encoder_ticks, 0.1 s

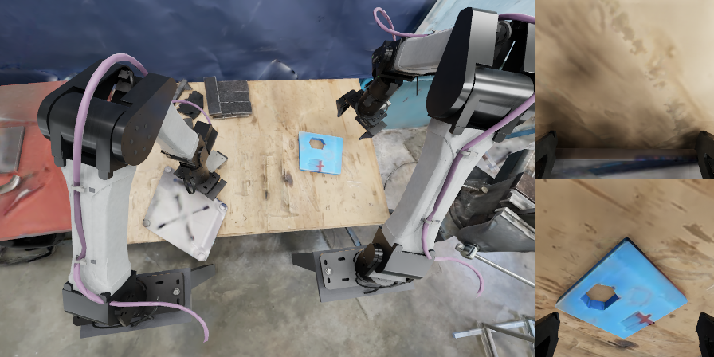R joints -16 137 87 -45 -5 43, 382 -332 119, -7 10 -99, -85 -52 1, 90. L joints -23 142 57 -9 -2 18, 273 131 14, -5 5 -100, -65 -76 -1, 90. Camera 59 -3 750, 28 -9 -96, -12 -99 6
1871,3612,3037,1535,1993,2532,90,1789,3664,2697,1950,2030,2249,90

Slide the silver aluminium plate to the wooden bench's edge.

1871,3610,3032,1536,1992,2534,90,1798,3650,2681,1911,2025,2239,90
